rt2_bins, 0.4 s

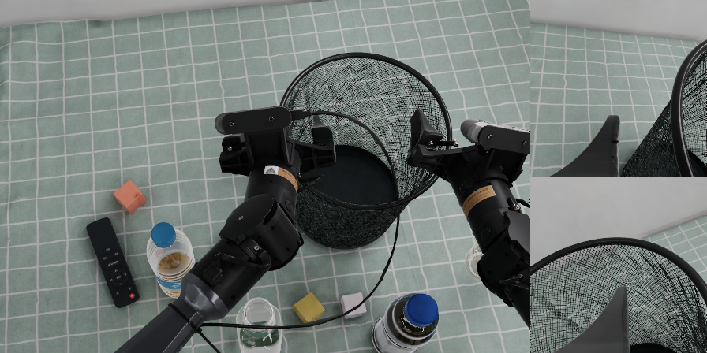R 391 -236 291, 93 0 -36, -12 -94 -32, 85. L 422 -24 277, 82 -21 -53, -12 -97 20, 85. Camera 16 52 1055, 40 -5 -91, -13 -99 0

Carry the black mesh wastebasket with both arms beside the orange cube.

0 132 127 121 128 128 128 95 132 128 121 129 128 129 95
